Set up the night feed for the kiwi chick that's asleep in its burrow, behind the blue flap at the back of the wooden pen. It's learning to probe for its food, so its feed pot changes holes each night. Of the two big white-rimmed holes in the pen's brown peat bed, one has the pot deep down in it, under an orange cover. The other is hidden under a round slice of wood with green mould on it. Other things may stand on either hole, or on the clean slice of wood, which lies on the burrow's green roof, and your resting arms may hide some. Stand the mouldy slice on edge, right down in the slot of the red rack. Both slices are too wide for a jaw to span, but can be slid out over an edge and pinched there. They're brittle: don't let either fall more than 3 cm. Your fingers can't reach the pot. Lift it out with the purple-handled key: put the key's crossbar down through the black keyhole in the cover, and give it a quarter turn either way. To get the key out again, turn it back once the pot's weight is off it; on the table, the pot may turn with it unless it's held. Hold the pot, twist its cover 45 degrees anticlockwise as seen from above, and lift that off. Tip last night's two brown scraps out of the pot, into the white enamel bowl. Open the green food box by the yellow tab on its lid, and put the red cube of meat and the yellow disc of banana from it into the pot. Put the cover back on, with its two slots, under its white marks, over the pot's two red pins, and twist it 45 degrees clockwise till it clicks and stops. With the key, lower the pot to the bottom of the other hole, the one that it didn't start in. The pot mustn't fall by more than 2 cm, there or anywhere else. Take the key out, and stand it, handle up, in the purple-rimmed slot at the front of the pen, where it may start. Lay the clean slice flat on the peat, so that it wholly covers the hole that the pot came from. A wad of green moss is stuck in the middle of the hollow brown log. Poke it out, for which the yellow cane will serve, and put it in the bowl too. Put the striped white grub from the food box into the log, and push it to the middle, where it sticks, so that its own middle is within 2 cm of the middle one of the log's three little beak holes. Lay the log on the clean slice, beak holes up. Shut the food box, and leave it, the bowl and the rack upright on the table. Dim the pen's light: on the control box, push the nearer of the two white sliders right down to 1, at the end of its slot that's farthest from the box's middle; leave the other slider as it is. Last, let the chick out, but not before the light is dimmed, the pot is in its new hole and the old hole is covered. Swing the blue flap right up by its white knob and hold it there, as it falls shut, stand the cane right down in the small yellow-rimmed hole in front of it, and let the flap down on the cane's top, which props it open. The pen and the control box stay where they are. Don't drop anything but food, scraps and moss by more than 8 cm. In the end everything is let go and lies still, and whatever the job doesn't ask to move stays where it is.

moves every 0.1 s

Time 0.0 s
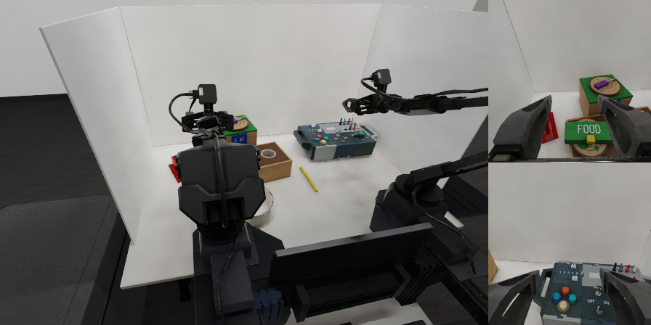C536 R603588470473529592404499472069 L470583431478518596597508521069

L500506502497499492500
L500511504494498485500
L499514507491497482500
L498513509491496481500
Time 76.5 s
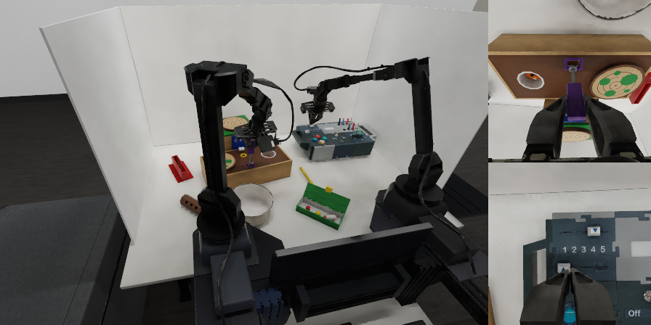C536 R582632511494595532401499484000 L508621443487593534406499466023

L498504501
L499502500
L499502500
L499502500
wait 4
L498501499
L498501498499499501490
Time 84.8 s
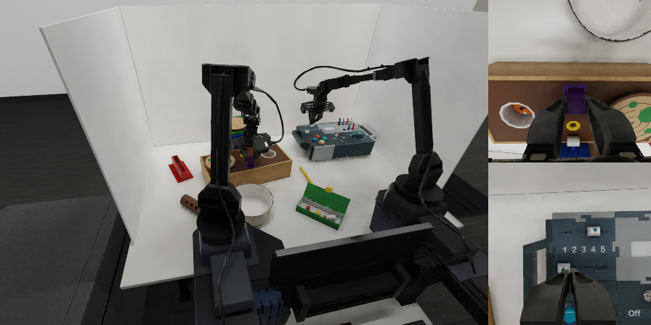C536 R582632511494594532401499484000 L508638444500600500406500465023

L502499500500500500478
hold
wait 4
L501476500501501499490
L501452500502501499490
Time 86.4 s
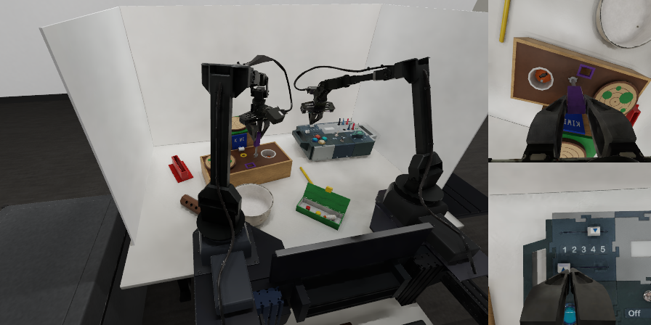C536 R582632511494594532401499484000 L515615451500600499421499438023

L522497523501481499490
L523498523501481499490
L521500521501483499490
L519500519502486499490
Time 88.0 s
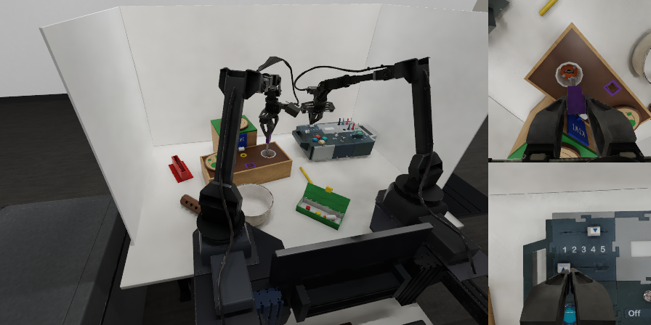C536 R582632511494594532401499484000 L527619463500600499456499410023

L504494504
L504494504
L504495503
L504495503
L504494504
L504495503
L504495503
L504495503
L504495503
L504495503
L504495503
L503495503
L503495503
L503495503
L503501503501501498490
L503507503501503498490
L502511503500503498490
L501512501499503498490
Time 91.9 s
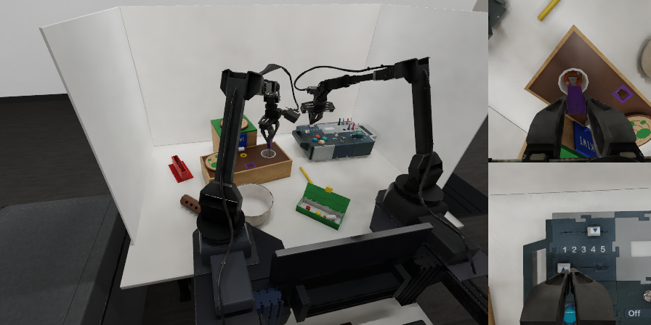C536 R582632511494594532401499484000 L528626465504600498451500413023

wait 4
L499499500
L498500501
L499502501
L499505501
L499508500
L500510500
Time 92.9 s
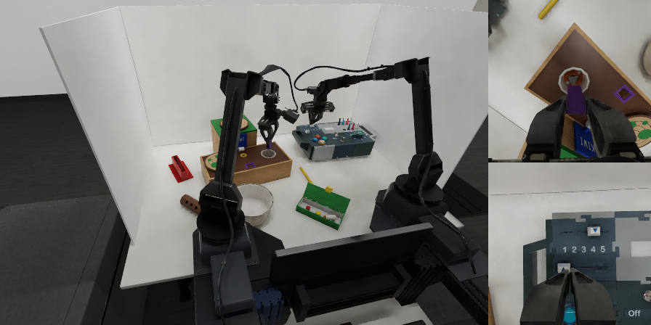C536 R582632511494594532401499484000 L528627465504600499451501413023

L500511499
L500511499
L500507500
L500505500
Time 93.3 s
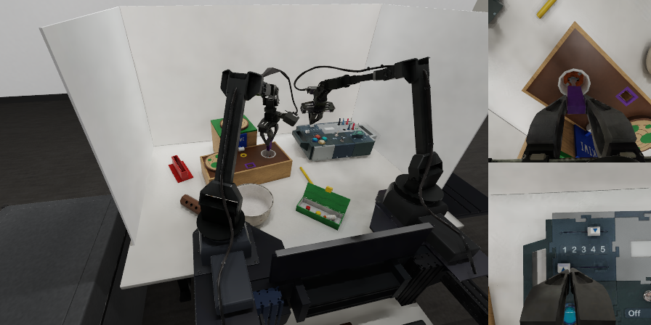C536 R582632511494594532401499484000 L528629465504600499451501413023

L500503499
hold
L500502499
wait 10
L499500500500478501490
L500500501499455501490
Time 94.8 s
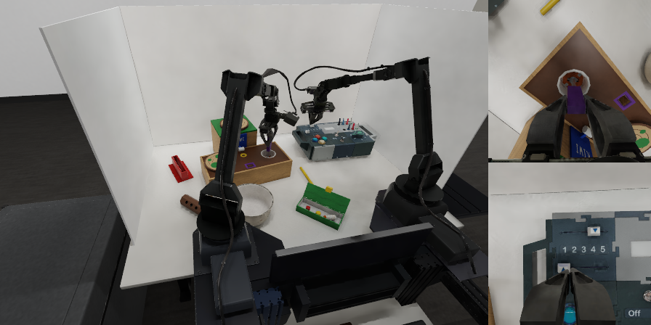C536 R582632511494594532401499484000 L528630465504600498466500406023

L500500500499443502490
L500499501499440502490
L500499501499440501490
L501498501499440501490
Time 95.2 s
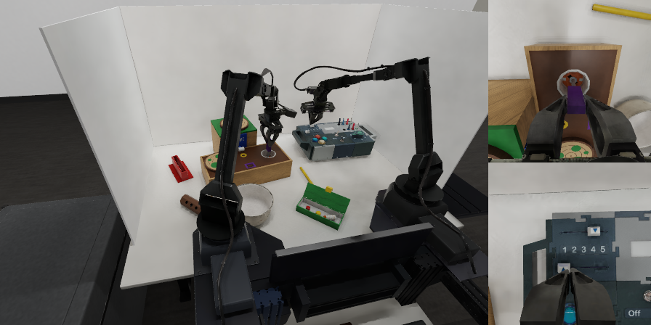C536 R582632511494594532401499484000 L528630465504600499542497409023

L501498501499440501490
L500499501499440501490
L500498502500463501490
L499498502500485500490
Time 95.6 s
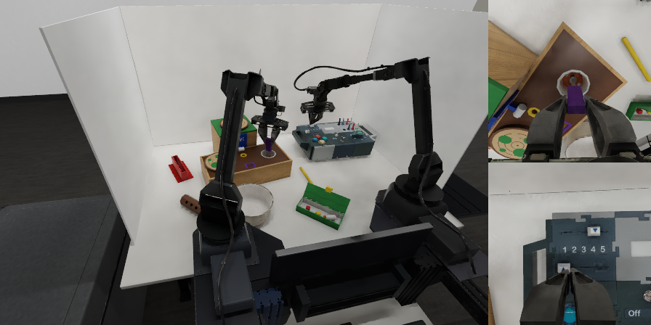C536 R582632511494594532401499484000 L528630465504600499586496448023

L500498501500497500490
hold
L500498502
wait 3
L500498502
hold
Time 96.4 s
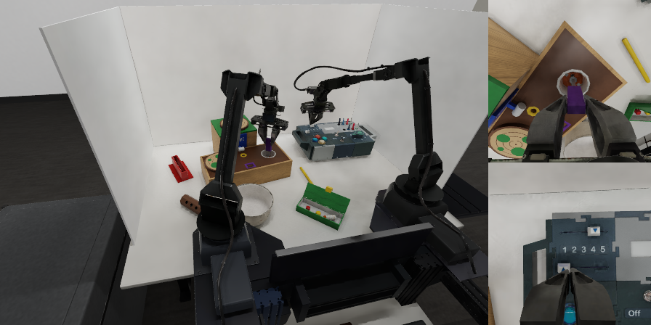C536 R582632511494594532401499484000 L528630465504600499586496450023

hold
hold
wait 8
L502481505503500499490
L504462509505500498490
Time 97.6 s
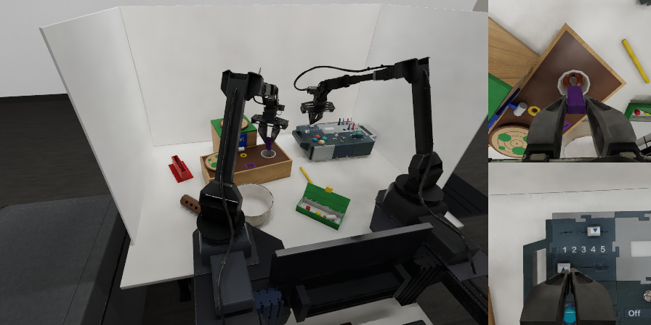C536 R582632511494594532401499484000 L528628466504600499587496450023

L503455507505500498490
L502454504504500499490
L502455503504500499490
L502455502504500499490
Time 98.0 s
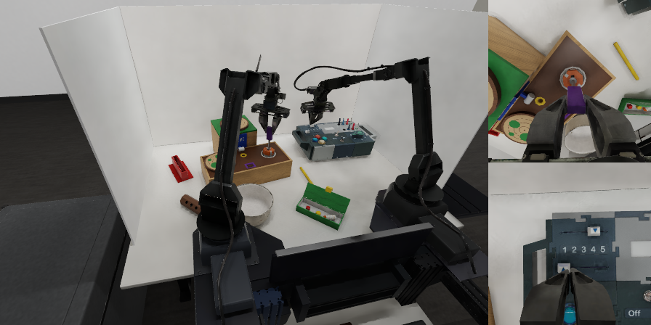C536 R582632511494594532401499484000 L528617467504600501587497450023

L501458500
L501459499
L503462497501501499490
L506464495501502499490
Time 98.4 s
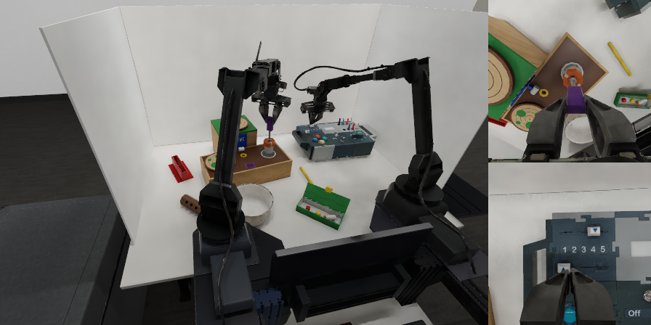C536 R582632511494594532401499484000 L528606466504600501587497450023

L506478491500510500490
L507491488500518500490
L510496488500523500490
L512497488501523500490
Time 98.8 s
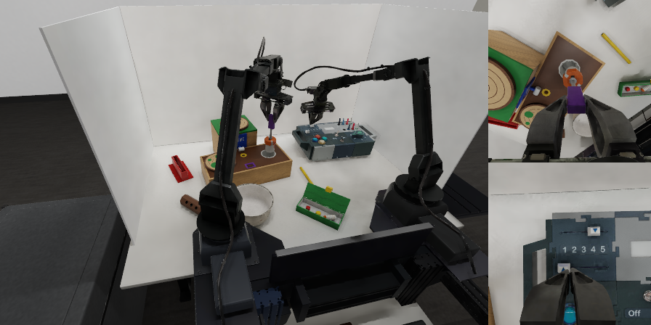C536 R582632511494594532401499484000 L530604464503600500573497432023

L512496489501523500490
L512496489502524499490
L512496489502524499490
L512496490502524499490
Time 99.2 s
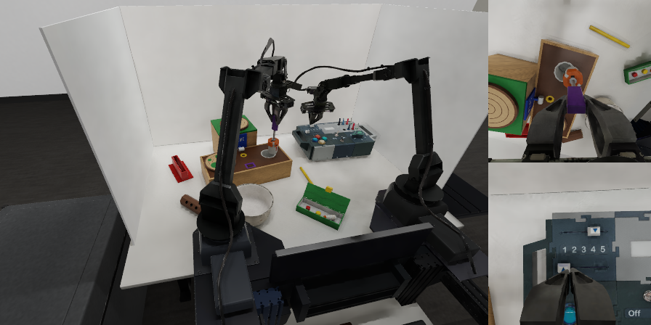C536 R582632511494594532401499484000 L533604462504600500554498416023

L512496490501523499490
L512495489502523499490
L512494489502523499490
L513494489502524499490
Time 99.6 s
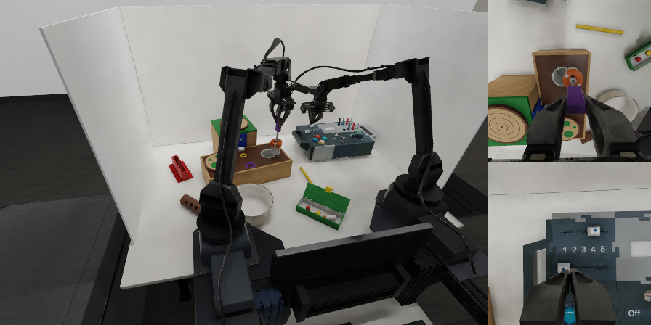C536 R582632511494594532401499484000 L536604460504600500529499404023

L513494489502524499490
L512495489501523499490
L509495491501515499490
L508496491501514499490
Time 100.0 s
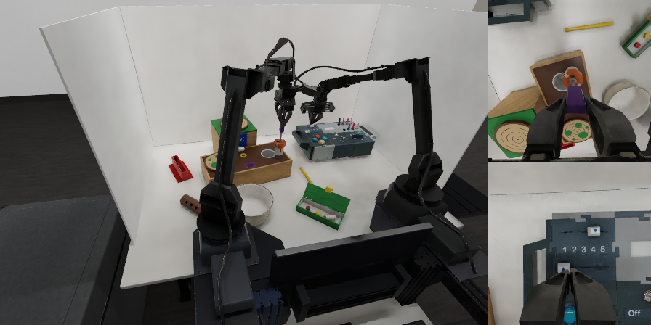C536 R582632511494594532401499484000 L538604458504600501506501400023

L508496491501517499490
L509497492501515499490
L507497493501509499490
L505496494500504499490
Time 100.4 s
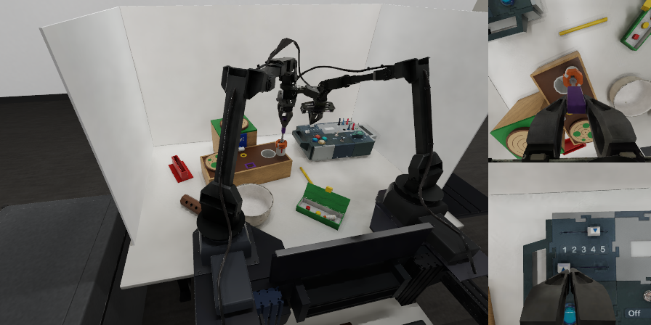C536 R582632511494594532401499484000 L540604457504600501493502400023

L503496495
L503496495
L503499495
L503502495499502499490
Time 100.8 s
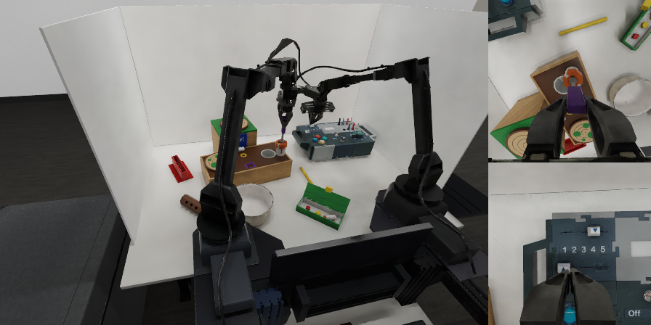C536 R582632511494594532401499484000 L540604457504600501492501400023

L503503495
L503502495
L503501495
L503500496
L503501496
L502500496
L502500496
L502500496
L503500495
L503500495
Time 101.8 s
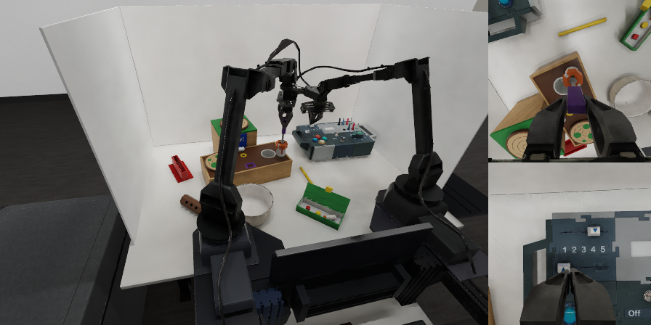C536 R582632511494594532401499484000 L540604457505600501492501400023

L502500496
L502500497
L502499497
L502499497
L502500497
L502500497
L502500497
L501499497
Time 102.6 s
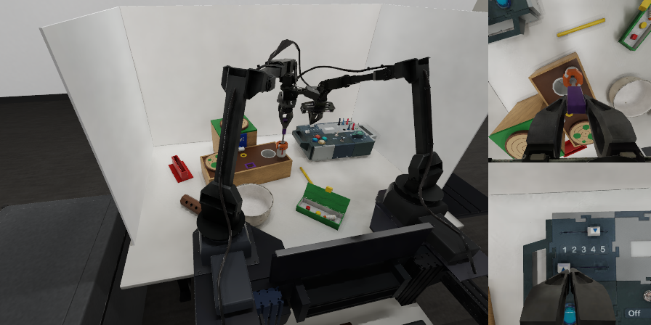C536 R582632511494594532401499484000 L540605456505600500491500400023

L501499498
L500498499
L500498500
L500498500
L500498500
L500498500
L500498500
L500498500
L500498500
hold
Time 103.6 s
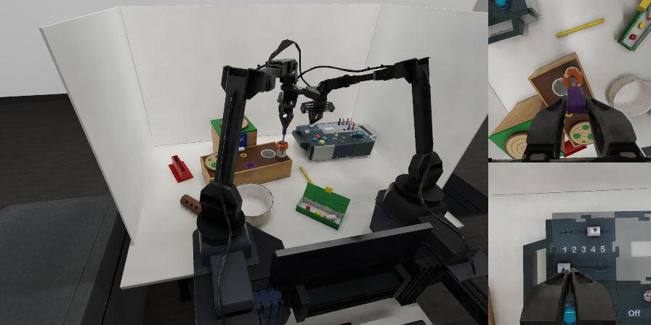C536 R582632511494594532401499484000 L541605456505600500491501400023

hold
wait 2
L500503500
L500505500
L500507500
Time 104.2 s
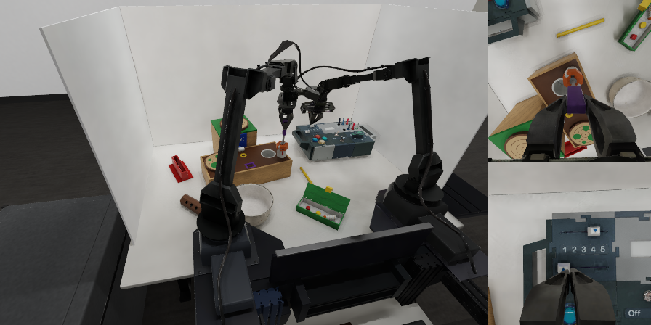C536 R582632511494594532401499484000 L541606456505600500491501400023

L500508500
L501509500
L501509500
L501507500
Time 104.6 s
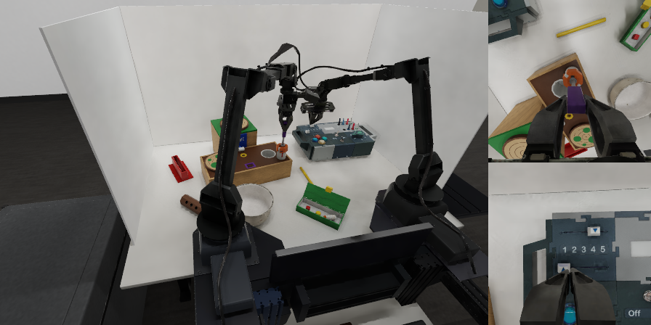C536 R582632511494594532401499484000 L541608456505600501491501400023

L501505500
L501504500
L501503500
L500503500
L500503500
L500503500
L500503500
L500503500
L500503500
L500503500
L500503500
L500503500
L500503500
L500502500
L500503500
L500503500
L500503500
L499505500498500501490
L499507499498499502490
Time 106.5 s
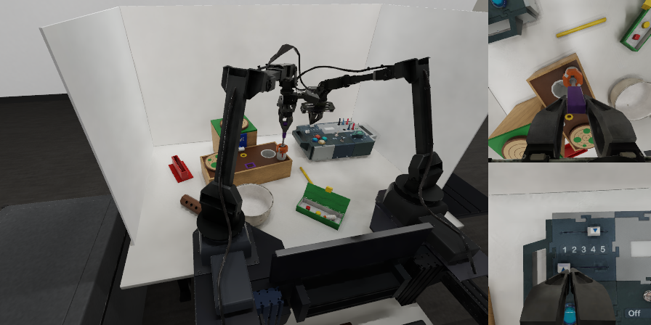C536 R582632511494594532401499484000 L541609456505600500491501400023

L499505500
L499503501
L499501501
L500498501501500500490
L501498502
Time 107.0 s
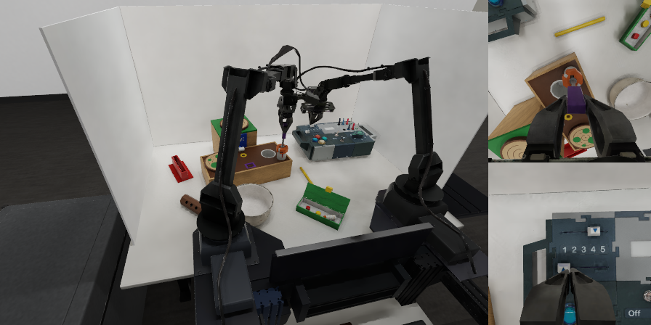C536 R582632511494594532401499484000 L541609456505600500490500400023

hold
hold
hold
hold
hold
hold
L500498501
L499499501
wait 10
L501499499500508500490
L500499500500517500490
L500499499501522500490
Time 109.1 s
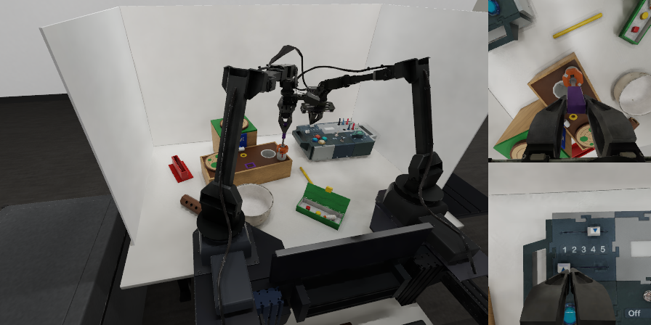C536 R582632511494594532401499484000 L541609456504600500478501403023

L500499499501523500490
L500499499501523499490
L499500499500523500490
L499500498501523500490
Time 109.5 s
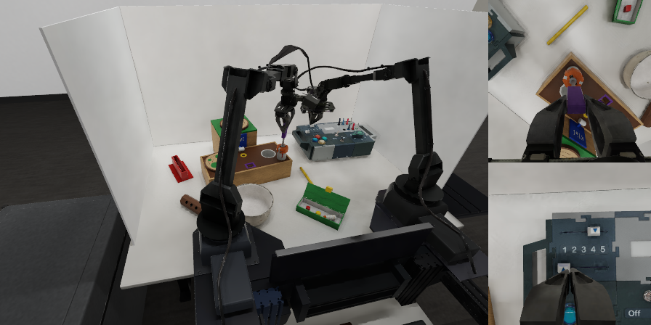C536 R582632511494594532401499484000 L541609456505600500450503413023

L500500497500523500490
L499500497500523500490
L499501497500523500490
L499501497500523500490
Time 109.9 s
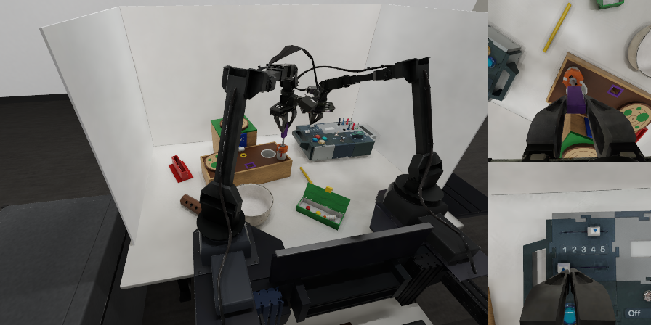C536 R582632511494594532401499484000 L541609456505600500427504431023

L499501496500523500490
L498501497500523500490
L499500497500524500490
L499501497500523500490
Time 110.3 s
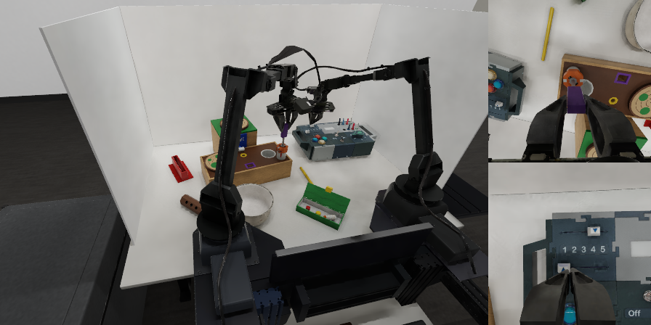C536 R582632511494594532401499484000 L541609456505600500410504456023

L498501496500523500490
L498501496500523500490
L498501496500523500490
L498502497500523500490
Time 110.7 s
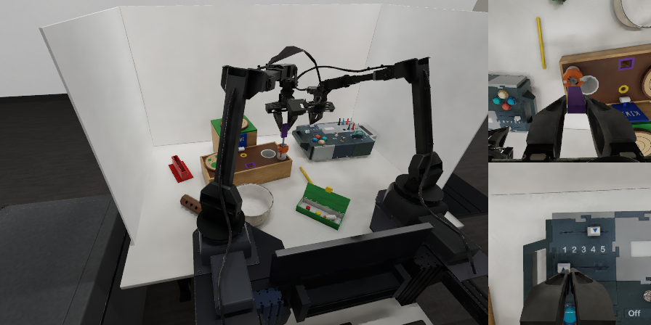C536 R582632511494594532401499484000 L541608456505600501401505484023

L497502497500523500490
L497502497499514501490
L497502497499505501490
L497501498
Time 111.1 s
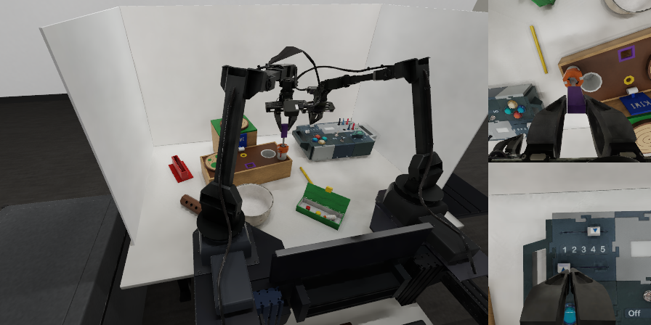C536 R582632511494594532401499484000 L541608455505600501400505499023

L497501498
L497501498
L497502498
L498501498
L498502498
L498501498
L498501498
L497501498
L497501498
L498501498
L497501498
L497502498
L498501498
L498502498
L497501498
L497502498
L497503498
L497503498500514501490
L497502498500526501490
L497502497500532501490
L497502497500533500490
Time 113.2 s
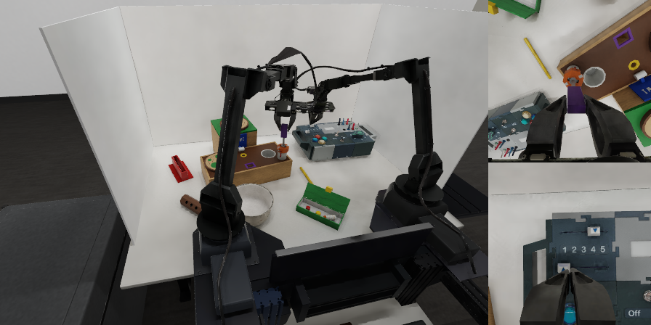C536 R582632511494594532401499484000 L541609456505600501405504531023

L497503497499521500490
L497502498499508500490
L497502498
L497503498
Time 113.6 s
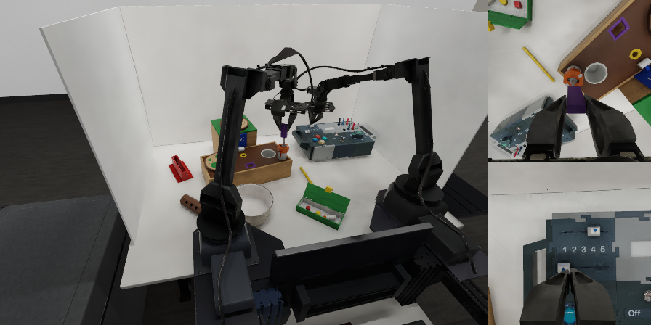C536 R582632511494594532401499484000 L541609456505600501409504542023

L497503498
L497502498
L497502498
L497503498
L498501498
L498500499
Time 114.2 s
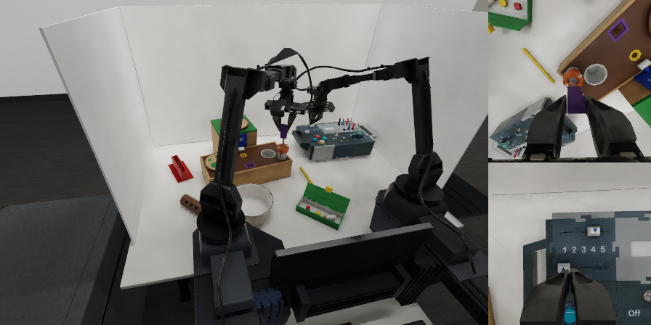C536 R582632511494594532401499484000 L540609455505600500410504542023

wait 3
L501493502501500500490
L503485505503500499490
L503485504
L502487502502500500490
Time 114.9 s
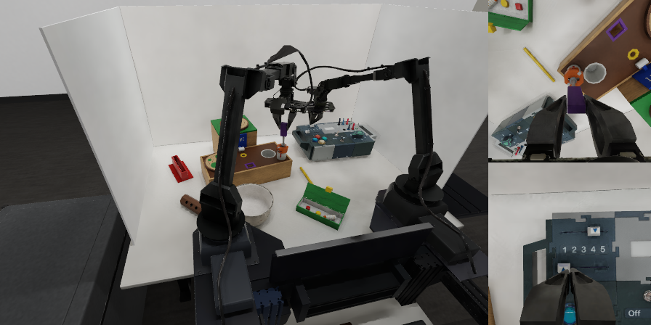C536 R582632511494594532401499484000 L540607455505600500410504543023

L501491500500500501490
L501492499
L502494500
L503495502
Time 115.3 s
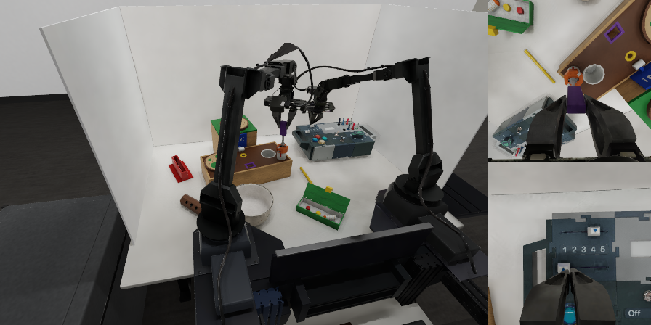C536 R582632511494594532401499484000 L540605454504600499410504543023

L503496502
L503497502
L503497502
L503496502
L503496502
L502496502
L502497502
L503497502
L502497502
L502497501
L502497502
L502497502
L502497502
L502498501
L502498501
L503490504
L505484506
L491490499499494500490
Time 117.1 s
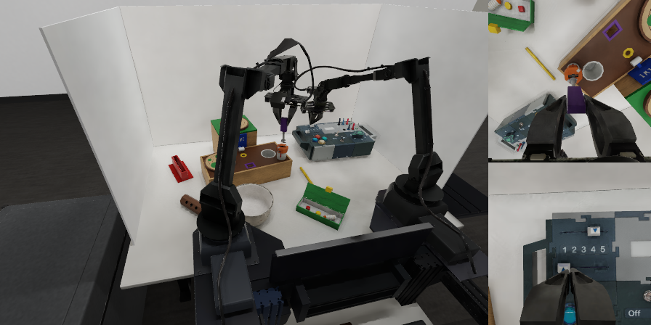C536 R582632511494594532401499484000 L540602455504600500409504542023

L477502490497487501490
L475506489497487502490
L472506491498484502490
L471506490498482501490
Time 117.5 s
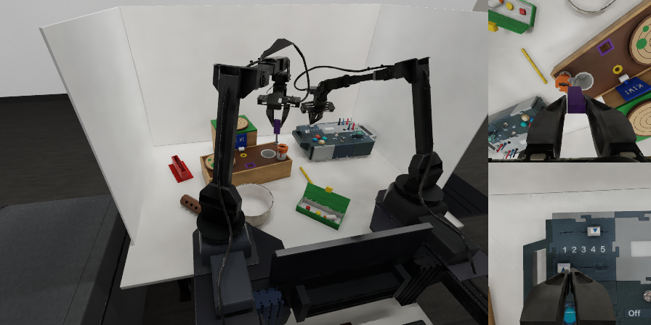C536 R582632511494594532401499484000 L532602452503600498404504526023

L468508490498479501490
L467511491498479501490
L469515491498479501490
L471517490498479501490
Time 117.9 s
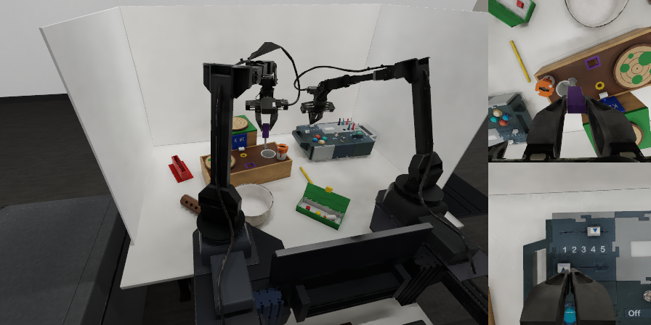C536 R582632511494594532401499484000 L521605448503600497400503501023

L474520491498480501490
L477521492498483501490
L482520494498486501490
L489514496498491500490
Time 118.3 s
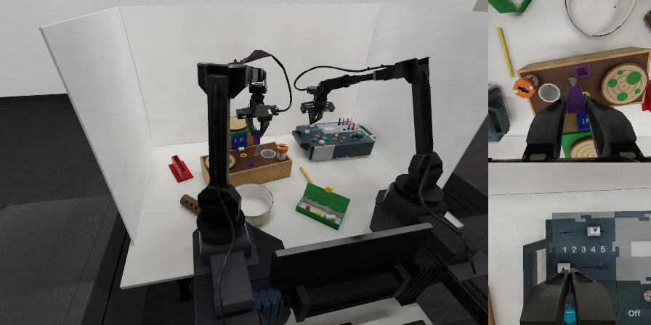C536 R582632511494594532401499484000 L513611446503600496402502482023

L491512496498493500490
L492511496499493500490
L491511496499492500490
L491511497498493500490
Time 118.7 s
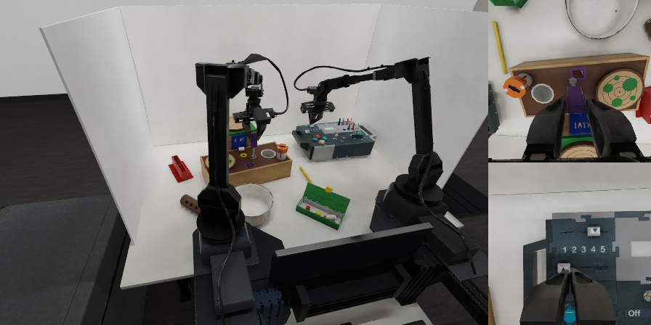C536 R582632511494594532401499484000 L511614445503600496403502474023

L492511497498494500490
L493510497498494501490
L493510497498494501490
L494509497499495501490
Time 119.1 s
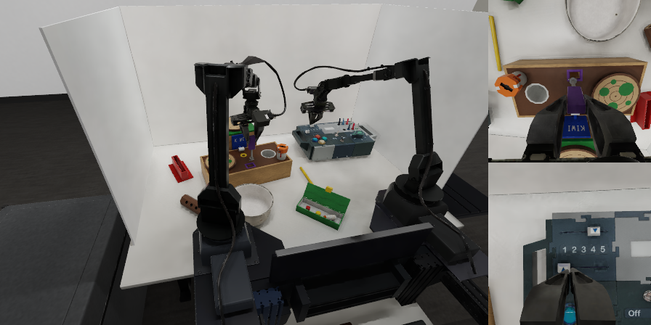C536 R582632511494594532401499484000 L509615444503600495405501468023

L496508498499497500490
L497507499
L498505499
L499504499
L500504499
L500504499
L500504499
L500504499
L499504499
L499504499
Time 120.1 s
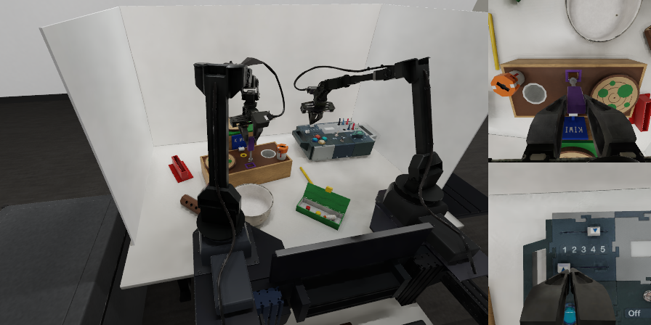C536 R582632511494594532401499484000 L508616444503600495406502467023

L499503499
L499503500
L500503500
L500503500
L500503500
L500503500
L500503500
L500503499
L501503500
L500503499
L500502500
L500505500
L500508499
L500511499
L501510499
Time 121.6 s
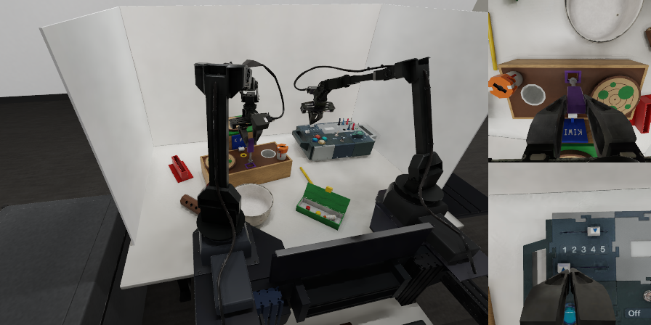C536 R582632511494594532401499484000 L508618444504600495406502466023

L501507499
L501505499
L501503500
L501503499
L501503499
L501503499
L500503500
L501503500
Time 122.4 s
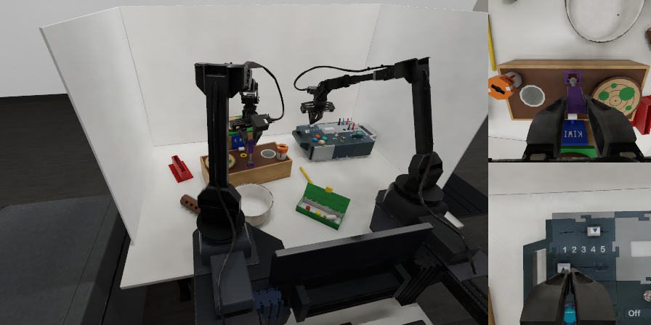C536 R582632511494594532401499484000 L508619444503600495406501466023

L500503500
L500502500
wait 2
L501501500
L501501499
L500504499
L500506499
L500509499
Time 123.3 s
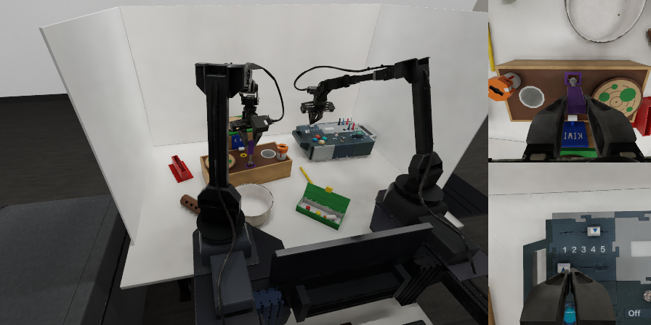C536 R582632511494594532401499484000 L508621444504600495406501466023

L500509500
L500510499
L500509499
L501509499
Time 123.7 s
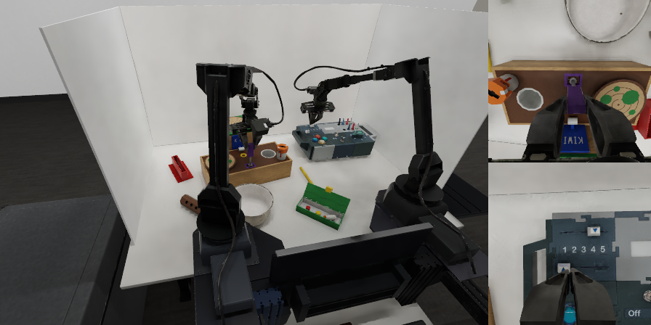C536 R582632511494594532401499484000 L508623444503600495406501466023

L501509499
L500507499
L500504499
L500502499
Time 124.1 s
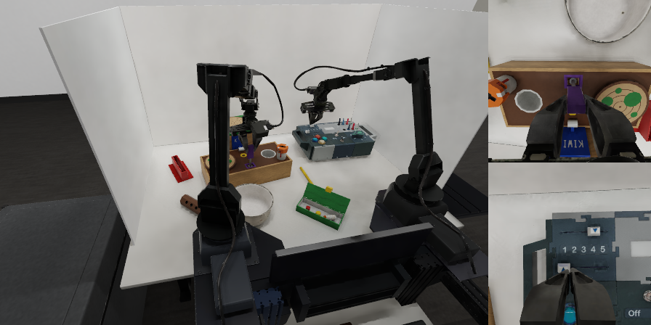C536 R582632511494594532401499484000 L508625444503600494406501466023

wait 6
L501508500
L501516500
L501513500
L500512500
